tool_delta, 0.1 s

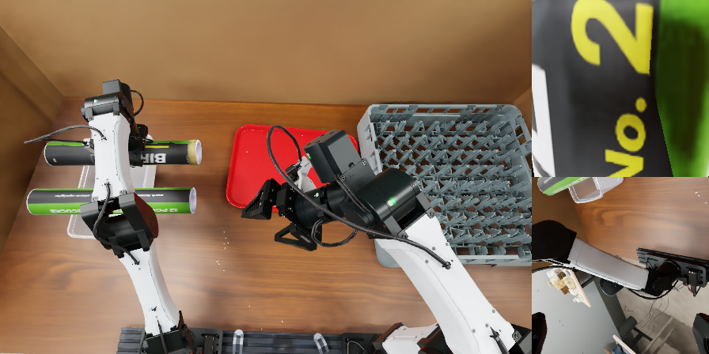R 4 534 144, -74 66 -8, 65 70 -29, 90. L -355 758 406, -20 98 7, -1 -7 100, 68. Camera 891, 1 91 41, 100 -1 0

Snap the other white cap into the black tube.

R500500500500500500501 L506504498499504499459
